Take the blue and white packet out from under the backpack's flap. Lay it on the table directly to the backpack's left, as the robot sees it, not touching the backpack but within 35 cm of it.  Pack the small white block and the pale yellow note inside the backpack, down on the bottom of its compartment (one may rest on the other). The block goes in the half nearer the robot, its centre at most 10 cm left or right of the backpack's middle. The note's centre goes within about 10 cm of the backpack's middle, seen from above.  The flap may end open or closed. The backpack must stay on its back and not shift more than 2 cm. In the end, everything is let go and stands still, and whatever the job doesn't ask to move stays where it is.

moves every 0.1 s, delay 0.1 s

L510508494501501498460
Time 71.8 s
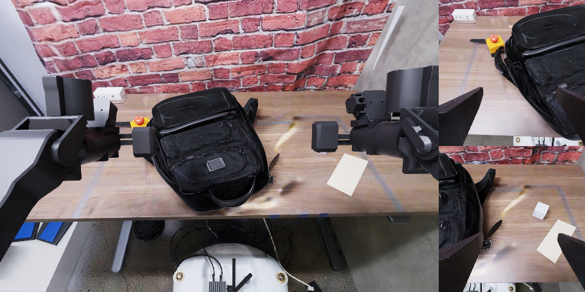C546 R569586342502563578600497500086 L441589340496566575600501504087

L520517489502501496460
L535530480502502494460
L543536475503502492460
L548540472503502491472
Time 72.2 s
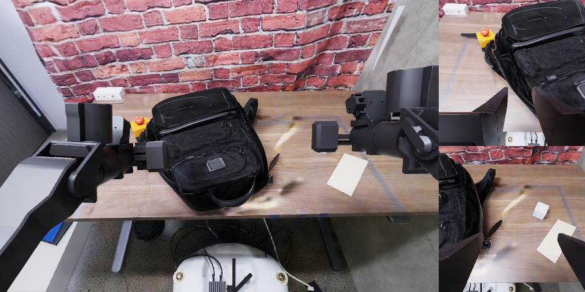C546 R569586342502563578600497500086 L451598334501564577600496502021

L549540472504502491486
L547544474505503490500
L544547477505502490500
L528549492511500487500
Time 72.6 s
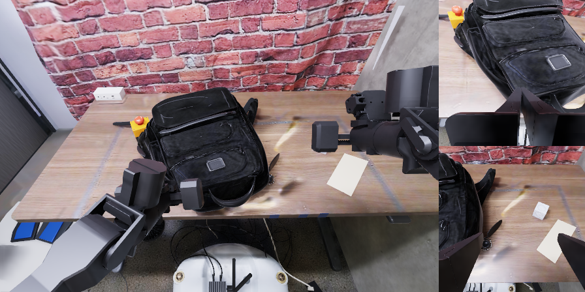C546 R569586342502563578600497500086 L470615323511558580599484498000

L516550505517499484500
L505540510515498487500
L503528507511499491500
L502512505506500495500
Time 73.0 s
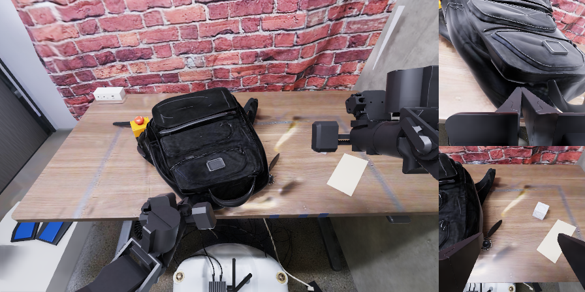C546 R569586342502563578600497500086 L476632324518539590594467495000

L500504501
hold
hold
hold
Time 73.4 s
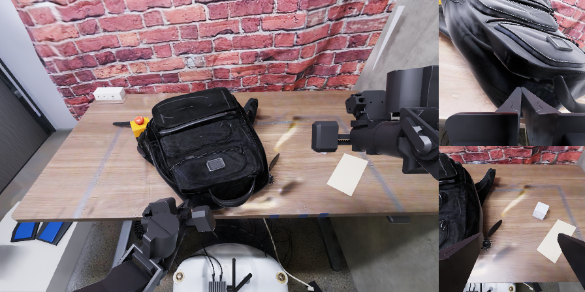C546 R569586342502563578600497500086 L476635325519536591593465494000

hold
L497501511
L493501522
L494496521
L497493514
L499483509
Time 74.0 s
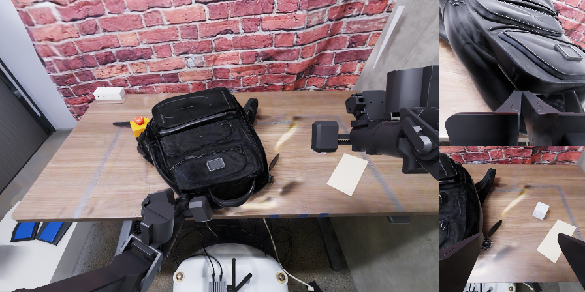C546 R569586342502563578600497500086 L474634331519536591593464495000

L500474507
L500467512
L499465517
L497458522506497501500
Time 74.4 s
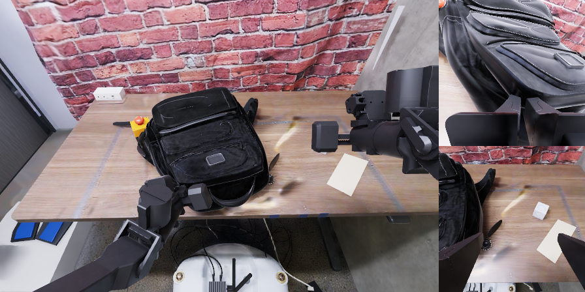C546 R569586342502563578600497500086 L474625336519537591593464495000

L496454524510494502500
L493451530508492503500
L490450534505493505500
L487455540503493506500
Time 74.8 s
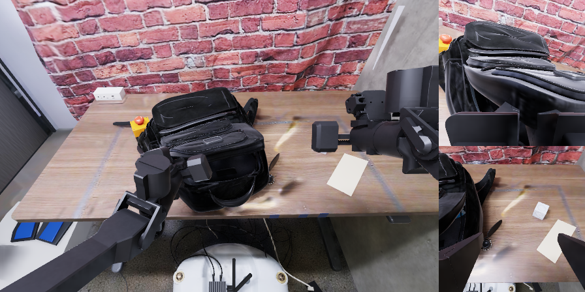C546 R569586342502563578600497500086 L472607347511529595595468498000

L486459544502494507500
L485469547501494507500
L485477547500494507500
R508511503499504501500 L487488543500495506500
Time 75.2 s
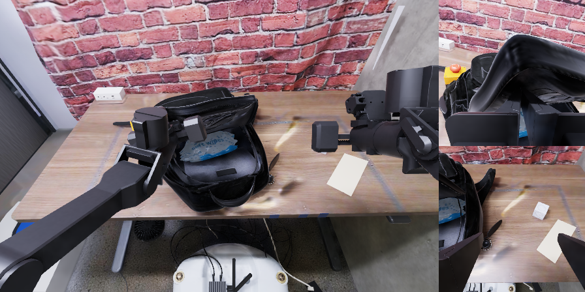C546 R569586342502563578600497500086 L466593365501527596597477506000

R515523505498509501500 L488493538500496505500
R526540509496515502500 L490499534499496504500
R533550511495519502500 L492501532499496503500
R538556512495521503500 L497504520497498502540
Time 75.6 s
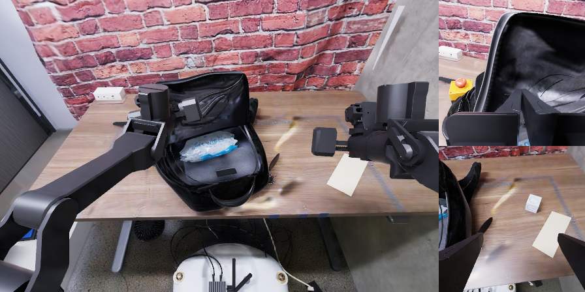C546 R577597345512566574599498486086 L461591380493528596598483512000

R537556512495521503500 L501505509496499501540
R537556513495521503500 L515515490487500502540
R537556512495521502500 L528524476479500502540
R536556511495521502500 L538537474473500503539
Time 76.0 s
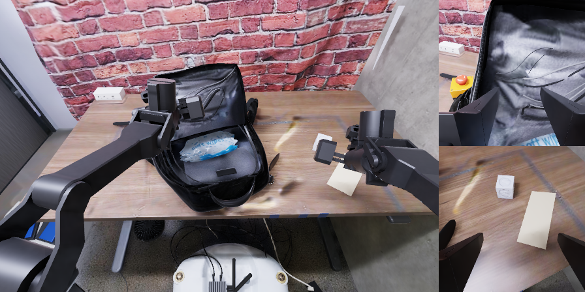C546 R591620349530572563591499458086 L464596381491539591598488515054

R536556511495522503500 L540547479471499502527
R528551509497516502500 L537554493475497501506
R519546507498510501500 L533558504479496501500
R508536503499504500500 L524546508486497501500
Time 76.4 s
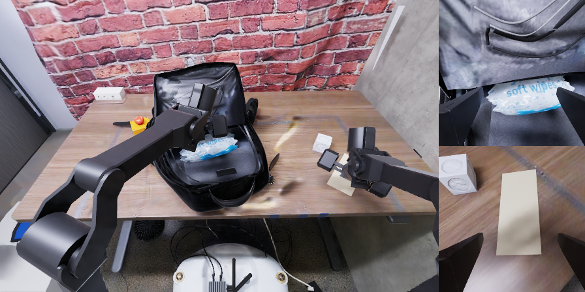C546 R604641353543576549577498437086 L479615374488569571598497520086

R503530501 L517532506490498500500
R500516500 L507514504495499500500
R500505500 L502504501
hold
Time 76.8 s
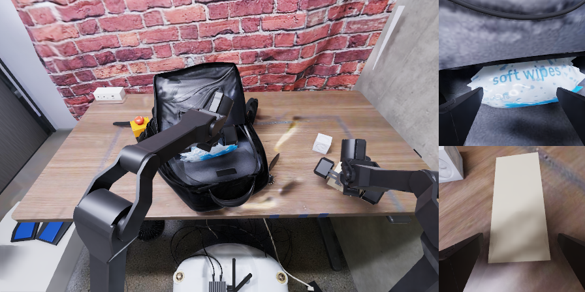C546 R605651353544576548576497435086 L485626376485578561597500523086

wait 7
R500505501 L499511509496496499500
R501509502 L498521518493492497500
R501513501 L497526517492491497500
R500513500 L498525513494493498500
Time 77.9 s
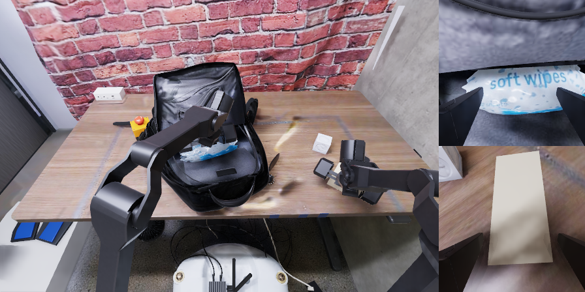C546 R605653354544576548576497435086 L484631380483581556595500530086

R499511499 L500522507497497499500
R499508500 L501521502
R500504500 L500513500
L500505500
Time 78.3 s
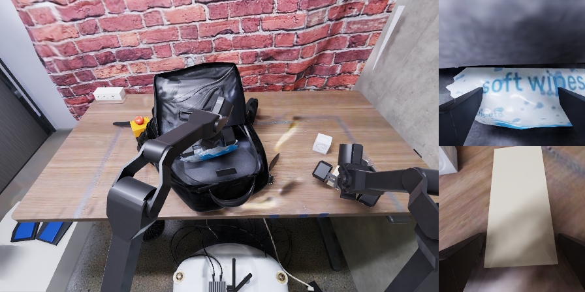C546 R605656354544576548576497435086 L484639382481583552594500534086

R500502499
R500502499
R499502500500501500495 L500500500500500500495
R499502500500501500495 L500499500500500500495
R500502499500500501490 L500500500500500500490
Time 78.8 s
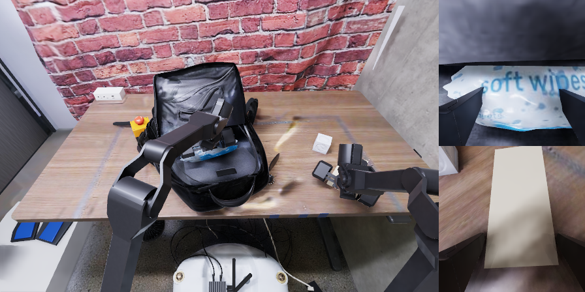C546 R605656354544576549576498435082 L484640382481584552594500534081

R501502499499500501490 L501499500500500500490
R500502499499500500495 L501500500500500500490
R500502499499500500490 L500500500500500500490
R500502499499500500495 L500500500500500500490
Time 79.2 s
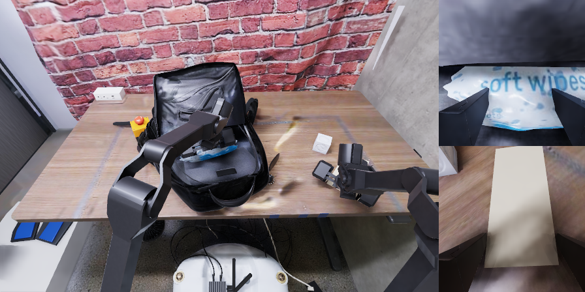C546 R605656354544576548575498434078 L484640382481584552594500534065

R500502499500500500495 L500501500500500500490
R500502499500500500495 L500501500500500500490
R499502499499500500505 L500501499500500500490
R500503498 L500501500500500500490
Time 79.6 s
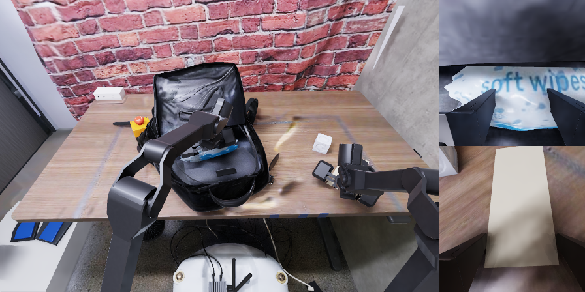C546 R605656354544576548575498434078 L484640382481583552594500534054

R499502499 L500500500500500500495
R499503499 L500500500499500500490
R499502499 L500500500500500500495
R500502499 L499500500500500500495
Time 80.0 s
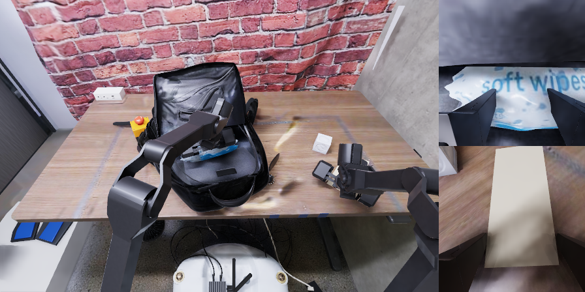C546 R605656354544576548575498434078 L484640382481584552594500534052

R500489499 L503493492498500500495
R500476498 L507485484496501499505
R495466500 L511480475495503498500
R491464501 L513479470495503498500
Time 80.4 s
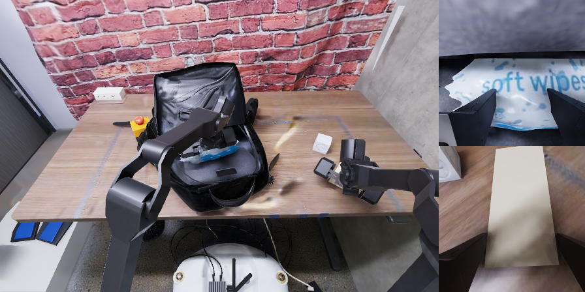C546 R605650354544576547575497434078 L485636378482585549594501533052

R483460502 L513478465496502499500
R478458502 L513477462497501499500
R479464502 L510465469500501499500
R483471502 L507453476502500500500
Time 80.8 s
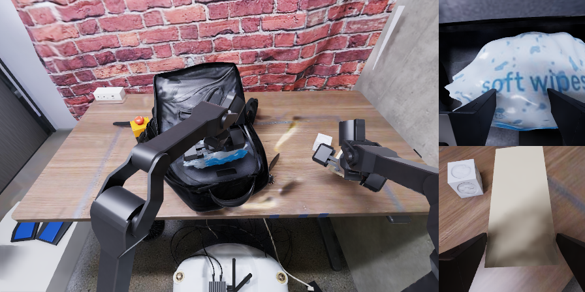C546 R599634355544576547576497435078 L491626365485588545595500530052

R491486501 L502456486503499501500
R497495501 L501465490
L501485495
L500495499
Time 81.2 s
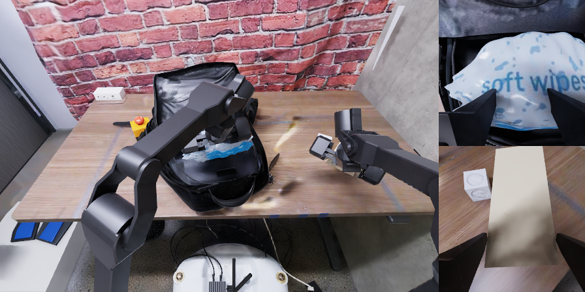C546 R595629355544576548575497434078 L492611359484587548595500530052

hold
hold
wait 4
R488495502500493500500 L488499493501502500500
R477489504500487500500 L475498486502503500500
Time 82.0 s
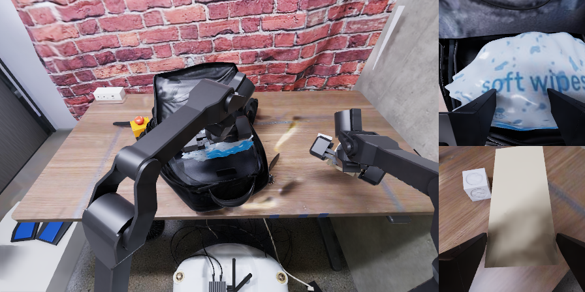C546 R595629355544576548576497435078 L492611359484587548595500530052

R462481506500478500500 L457497477503505501500
R452477508500472500500 L445497471503506502500
R446475506500469500500 L437498471503506502500
R443477503499469500500 L435501474502506502500
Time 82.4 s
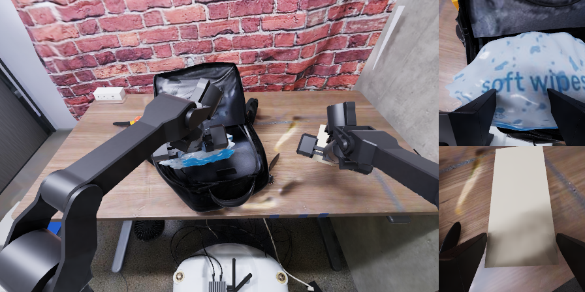C546 R579622358526577559592497462078 L474609349487585552597500524052

R439482496498471500500 L433502479501505501500
R435485490497472500500 L432503482501505501500
R432491483496474500500 L431504484500505501500
R432494477495476500500 L431504485500505501500
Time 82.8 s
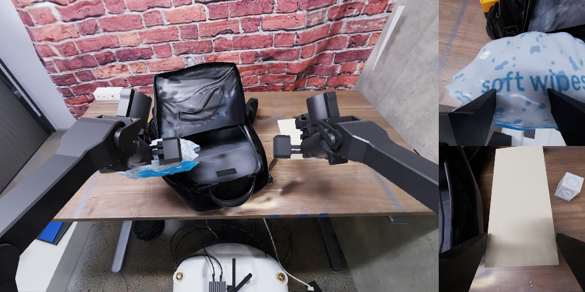C546 R554615356501579561600498501078 L447609341490584554598500518052

R431497474495477500500 L430504487500505501500
R432497473495477500500 L431505488500506501500
R433500476495477501500 L432510497500506501500
R433502479495477501500 L432514506500505501500
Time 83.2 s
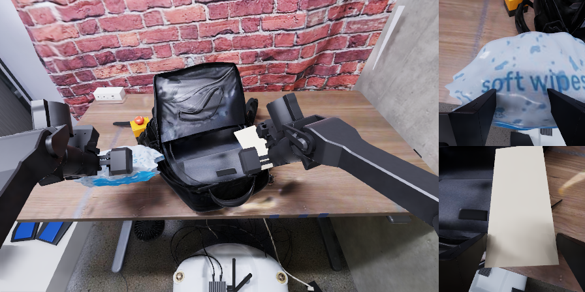C546 R527614346482583553594499533078 L419611336494584554599500511052

R444511499492485499500 L436519518500504501500
R453520517489493497500 L440521526
R467525529491499497500 L446525535500502501500
R474525532493500498500 L448527539500502501500
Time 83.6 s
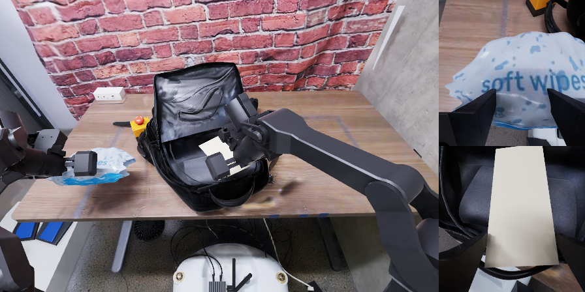C546 R506620347476589539587502550078 L394620343497584554600500506052

R480524532499500500500 L449527542501503501500
R483522532504500502500 L450526541
R485521531506500502500 L452526539500502500500
R485520532506500502500 L455526538
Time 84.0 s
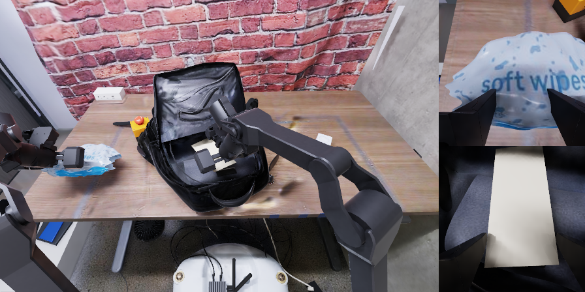C546 R498630359475589538587503550078 L373631359498584555600500504052

R488518527505500502500 L471529525500501500500
R489515523505500502500 L485531513
R494508513503501501500 L496528504
R498503505 L499521502
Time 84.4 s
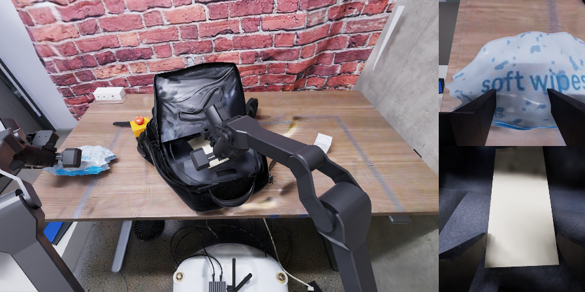C546 R493638369473586543587502550078 L363644368499584554600500502052

L500510500
L500503500
R500500501500500500514 L500501500500501500535
R500499500500500500509 L500499500500501500535
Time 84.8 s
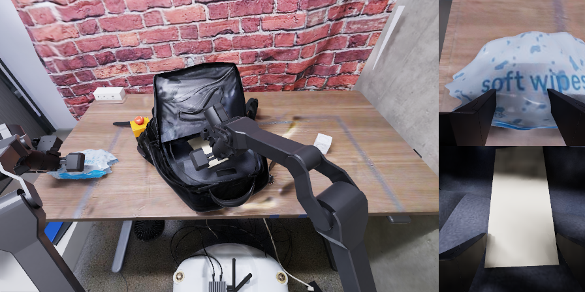C546 R493638369473586544587501550079 L363648368499584554600500502058

R500499500500500500506 L501499500500500499523
hold
hold
hold
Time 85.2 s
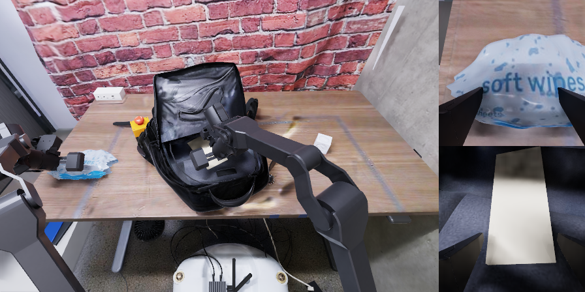C546 R493638369474586544587501550086 L363647368499584554600500502086

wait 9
R501486498502500500500 L499487498
R503472495503500500500 L500474496
R511453492506500501500 L500462484
R519442491508500501500 L501457474499501501500
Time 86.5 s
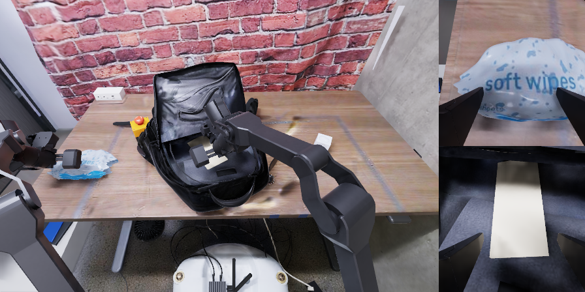C546 R494630368473585546587500549086 L363641366500584554600499502086

R541458501507505500500 L501458463
R559479511505510500500 L501460457498500501500
R569497518503513500500 L501469465
R570500519503512501500 L501477475498500500500
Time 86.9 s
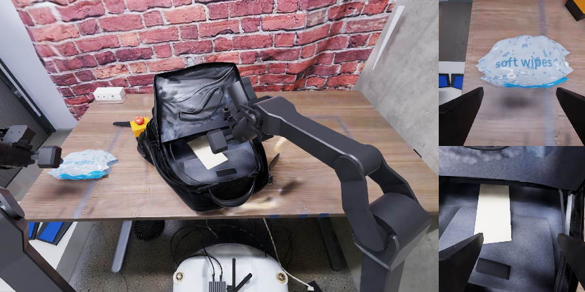C546 R511616370477580556591497541086 L363624352499585553600500502086

R569502519503511501500 L501490489
R568502519503511501500 L500496496
R569502519504511500500
R568501519504511500500
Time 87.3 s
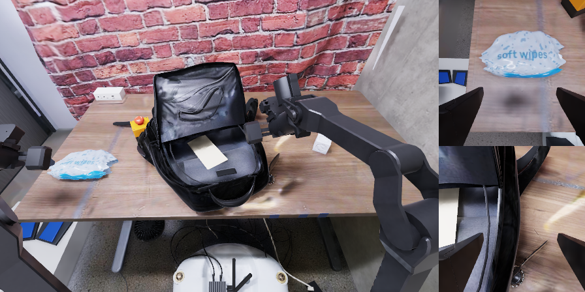C546 R539616378486577563597497526086 L363620348500586551600500502086

R569502518503511501500
R569502518503511501500
R568507518504513501500
R567511517505515501500
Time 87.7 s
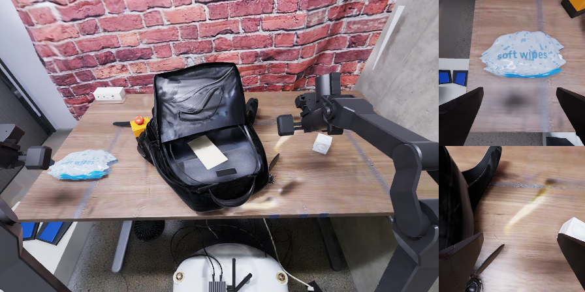C546 R567616385496573568599497510086 L363620348500586551600500502086

R558521512504522501500
R550529508504528500500
R537534503503529500500
R530536500503527500500
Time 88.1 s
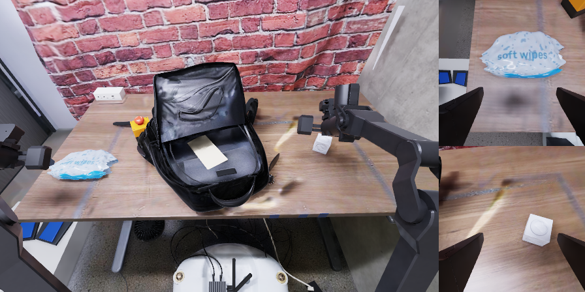C546 R589625390518569570598497478086 L363620348499586551600500502086

R521528499503521500500
R514522499502515500500
R507510500501507500500
R502504500
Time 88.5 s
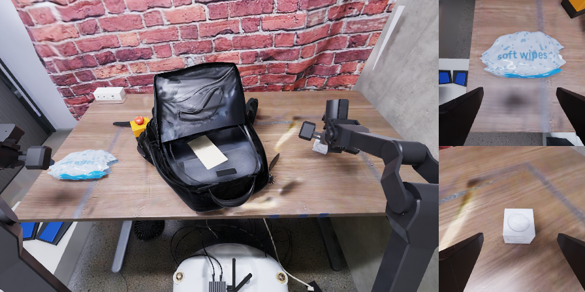C546 R596635389536566566589498454086 L363620348500586551600500502086

hold
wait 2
R503509506
R505518512
R507523517
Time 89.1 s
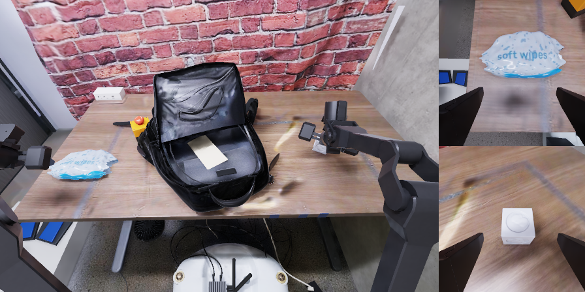C546 R597637391537566566588498453086 L363620348500586551600500502086

R508523518
R508521516
R507519515
R507516514
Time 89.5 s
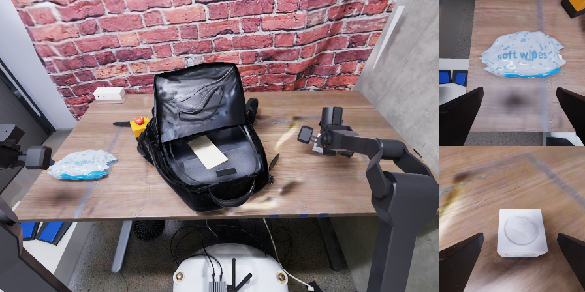C546 R600647397537566565588498453086 L363620348500586551600500502086

R507514513
R504509507500499500494
R501503502499499500494
R499500500499500500488
